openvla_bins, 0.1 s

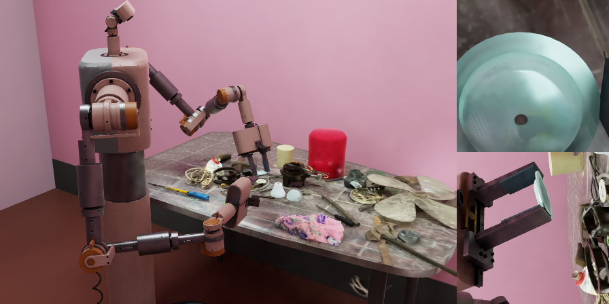R 77 124 1734, 42 -28 86, -14 92 37, 72. L 117 66 1900, 24 97 0, -81 20 -54, 49. Camera 863, 0 -94 -34

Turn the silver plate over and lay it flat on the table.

130 119 139 152 119 139 228 127 116 124 123 125 123 154
